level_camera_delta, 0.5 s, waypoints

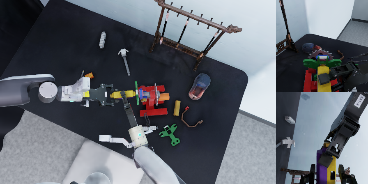R -58 819 183, -34 1 94, -5 -100 -1, 45. L -96 822 187, 89 44 6, 7 -1 -100, 37. Camera 1029, 0 97 24, 100 0 0

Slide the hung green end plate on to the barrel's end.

R520497451494504531501 L437468496500500500501
